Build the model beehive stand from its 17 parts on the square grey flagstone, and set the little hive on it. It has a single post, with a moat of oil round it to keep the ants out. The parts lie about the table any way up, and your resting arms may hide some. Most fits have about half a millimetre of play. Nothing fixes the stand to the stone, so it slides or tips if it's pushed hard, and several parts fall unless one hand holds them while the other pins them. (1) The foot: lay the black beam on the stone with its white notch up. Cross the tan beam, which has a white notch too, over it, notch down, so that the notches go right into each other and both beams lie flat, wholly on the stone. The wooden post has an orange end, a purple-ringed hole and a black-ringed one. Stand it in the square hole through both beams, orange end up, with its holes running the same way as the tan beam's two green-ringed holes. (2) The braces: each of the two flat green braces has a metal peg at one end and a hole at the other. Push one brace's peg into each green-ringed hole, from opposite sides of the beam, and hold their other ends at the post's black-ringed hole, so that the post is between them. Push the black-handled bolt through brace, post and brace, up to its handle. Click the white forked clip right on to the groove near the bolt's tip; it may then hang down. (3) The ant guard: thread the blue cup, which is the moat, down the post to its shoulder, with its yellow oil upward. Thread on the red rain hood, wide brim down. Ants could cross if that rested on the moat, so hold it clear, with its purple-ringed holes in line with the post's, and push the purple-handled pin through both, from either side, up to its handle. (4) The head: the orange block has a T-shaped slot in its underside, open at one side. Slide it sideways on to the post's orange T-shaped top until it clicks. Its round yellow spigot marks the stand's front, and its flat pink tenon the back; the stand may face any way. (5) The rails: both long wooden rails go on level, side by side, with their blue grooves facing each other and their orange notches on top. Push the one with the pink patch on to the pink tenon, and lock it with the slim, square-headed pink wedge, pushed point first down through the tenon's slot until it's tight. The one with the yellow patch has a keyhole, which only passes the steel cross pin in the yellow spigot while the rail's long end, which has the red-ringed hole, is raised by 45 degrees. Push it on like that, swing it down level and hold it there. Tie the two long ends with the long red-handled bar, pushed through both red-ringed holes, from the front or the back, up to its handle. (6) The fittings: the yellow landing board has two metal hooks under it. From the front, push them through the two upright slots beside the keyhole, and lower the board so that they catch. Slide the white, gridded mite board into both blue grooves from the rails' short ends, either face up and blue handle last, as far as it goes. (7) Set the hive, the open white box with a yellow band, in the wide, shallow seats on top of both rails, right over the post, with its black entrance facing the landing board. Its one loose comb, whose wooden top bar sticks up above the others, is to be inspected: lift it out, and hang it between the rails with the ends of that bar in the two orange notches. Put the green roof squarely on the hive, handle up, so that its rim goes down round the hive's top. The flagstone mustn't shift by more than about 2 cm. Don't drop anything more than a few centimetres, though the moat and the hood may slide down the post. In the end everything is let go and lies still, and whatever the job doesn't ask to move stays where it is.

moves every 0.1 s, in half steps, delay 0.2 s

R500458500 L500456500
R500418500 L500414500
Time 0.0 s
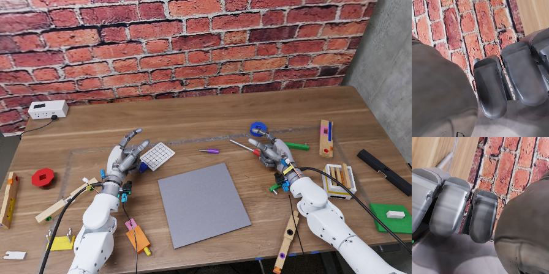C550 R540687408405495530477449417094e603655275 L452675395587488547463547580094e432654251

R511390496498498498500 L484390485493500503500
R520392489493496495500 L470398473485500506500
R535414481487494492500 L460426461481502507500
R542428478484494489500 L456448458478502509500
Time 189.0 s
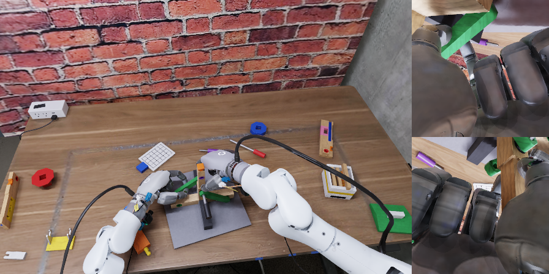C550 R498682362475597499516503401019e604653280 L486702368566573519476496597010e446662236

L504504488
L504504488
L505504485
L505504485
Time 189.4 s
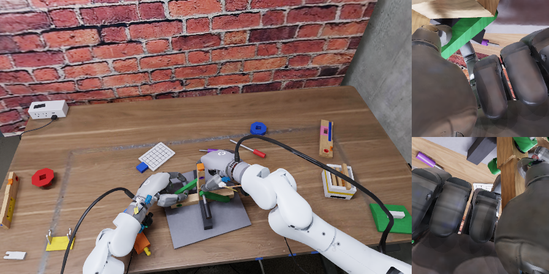C550 R498682362475597499516503401019e604653280 L486702366566573520476496597010e446663234

L504504486
L503504492
L503504494
L503504496
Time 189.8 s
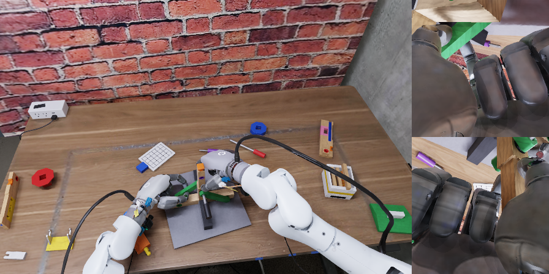C550 R498682362475597499516503401019e604653280 L486702364566572520476496597010e447663232

L503504496
L503504496
L503504496
L503504496
L503502496
L503502496
L503502496
L502502498
L502502498
L502502498
L502502498
L502502498
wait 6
R500500500500500500517
R500500500500500500517
R500500500500500500515
R500496502
R500496502
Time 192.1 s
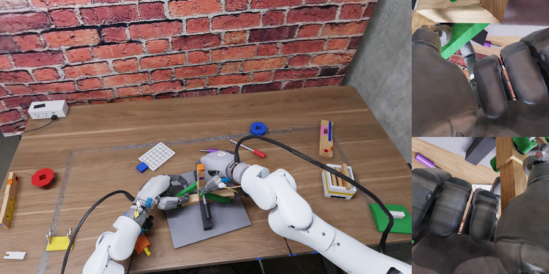C550 R498682361475597498516502401030e604653280 L486702364566573520476496597010e447663232

R500498502
R500498502
R500498502
R500496502
R500496502
R502498502
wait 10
R538474504502500498500
R576450508
R578450494517498493500
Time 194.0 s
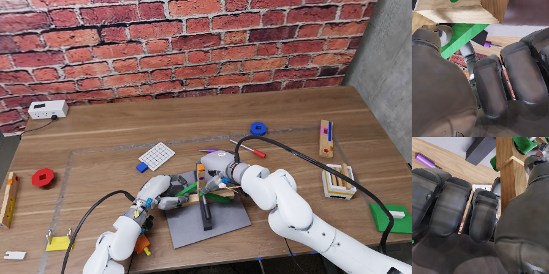C550 R499682361475597498517502401032e605652279 L487702364566573519476496597010e447663232

R561464475531492487500
R530486454529484484500
R519494460527482482500
R508496465525482482500
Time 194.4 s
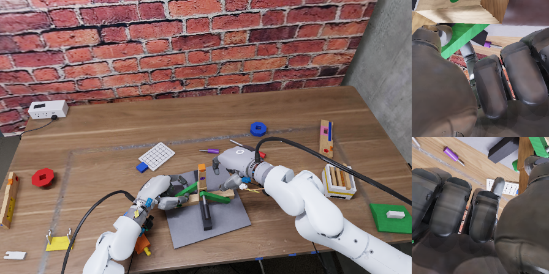C550 R512674359481598511521514403032e617647275 L487702364566573519476496597010e447663232

R503502466524480480500
R499504469524480480500
R496506473524480480500
R492508474522478479500
